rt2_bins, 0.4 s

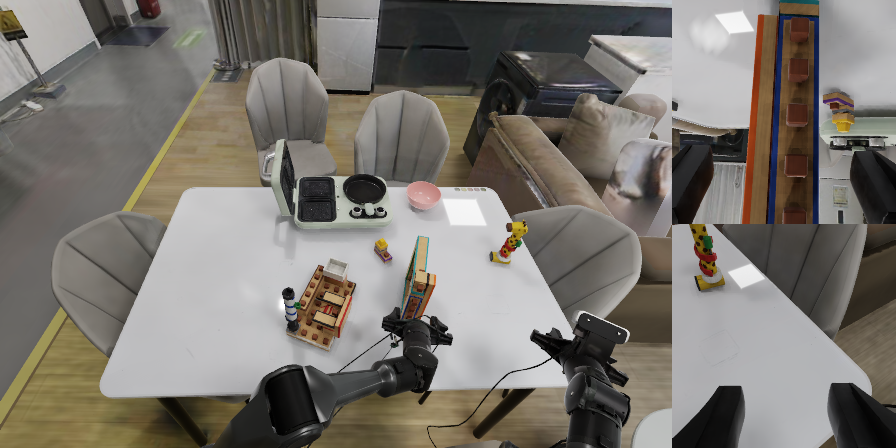R 202 -431 227, 66 -49 -57, -58 -81 2, 43. L 311 -145 133, 78 -24 -58, 28 96 -1, 72. Camera -74 79 875, 69 -4 -73, -3 -100 2

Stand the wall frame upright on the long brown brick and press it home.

0 128 128 128 128 128 128 124 145 122 114 129 128 130 36
